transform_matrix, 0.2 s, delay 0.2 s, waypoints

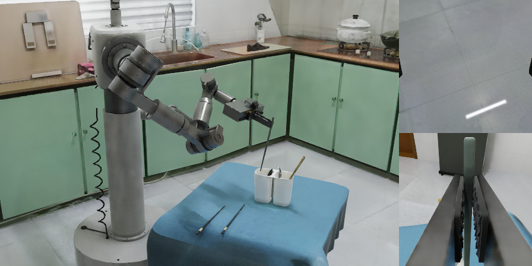R 530 -345 340, 48 -85 -24, -86 -50 5, 5. L 565 427 -18, 75 2 -66, -1 -100 -4, 94. Base. Camera -249 -1911 930, 28 90 -34, 95 -30 0
right matrix: 0.164 -0.864 0.476 0.530 -0.182 -0.501 -0.846 -0.345 0.969 0.052 -0.240 0.340; gripper: 0.005
left matrix: 0.660 -0.007 0.751 0.565 -0.032 -0.999 0.018 0.427 0.751 -0.036 -0.660 -0.018; gripper: 0.094
base: 0.000 0.000 0.000

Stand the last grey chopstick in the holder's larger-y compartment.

right matrix: 0.180 -0.866 0.466 0.528 -0.183 -0.495 -0.849 -0.346 0.966 0.067 -0.248 0.319; gripper: 0.000
left matrix: 0.658 0.001 0.753 0.565 -0.025 -0.999 0.023 0.427 0.753 -0.034 -0.657 -0.018
